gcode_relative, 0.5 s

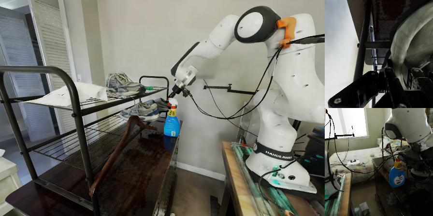R 608 -293 200, 57 -1 -82, -2 100 -3, 18. Camera 324 576 405, 34 -90 -28, -93 -36 4

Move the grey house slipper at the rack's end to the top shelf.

G91 G1 X-13.1 Y-4.2 Z5.3 A0.0 B-0.2 C-0.1 S0.0
